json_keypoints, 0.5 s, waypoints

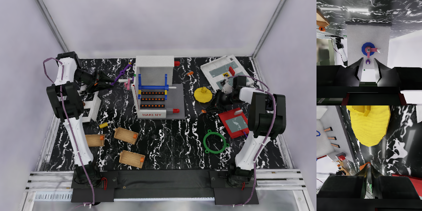R 353 -243 35, 31 57 -76, -11 -77 -63, 8. L 428 260 155, -1 -75 -66, 100 1 -3, 32. Camera -183 11 959, 52 1 -86, 0 -100 -1
{"right": {"points": [315.5, -311.4, 125.5, 354.8, -231.8, 43.6, 351.6, -253.3, 25.9]}, "left": {"points": [429.8, 349.5, 234.8, 454.3, 259.8, 154.5, 401.8, 259.5, 156.0]}}

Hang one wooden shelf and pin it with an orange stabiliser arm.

{"right": {"points": [334.3, -271.3, 145.8, 401.8, -194.9, 81.7, 395.9, -205.6, 65.9]}, "left": {"points": [429.9, 349.5, 234.8, 454.0, 259.8, 154.4, 402.1, 259.5, 156.0]}}
